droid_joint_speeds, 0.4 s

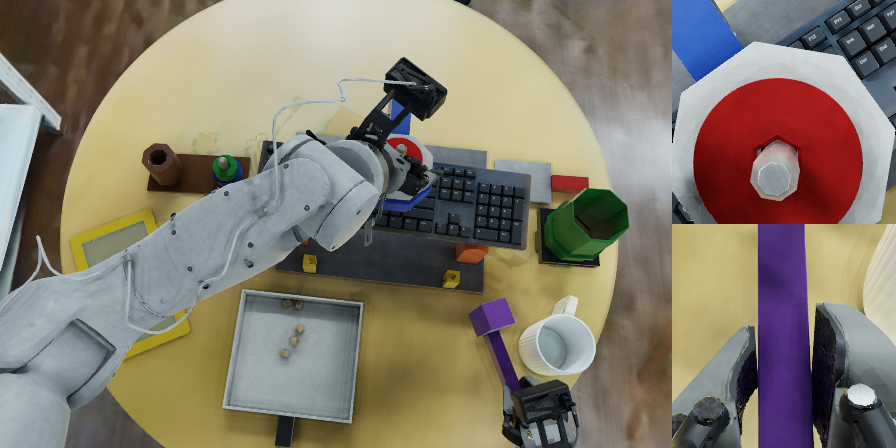R joints -116 -14 59 -123 -38 24 -8, 284 -245 59, 75 34 -57, 41 -91 0, 22. L joints 28 -74 -33 -88 43 22 -62, 557 -21 250, 59 -37 -71, -54 -84 0, 95. Camera 221 22 918, 31 5 -95, 16 -99 0

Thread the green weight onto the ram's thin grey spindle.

[0.00, 0.00, 0.00, 0.00, 0.00, 0.00, 0.00, 1.00, -0.17, 0.18, -0.17, -0.25, -0.10, 0.08, -0.31, 0.39]
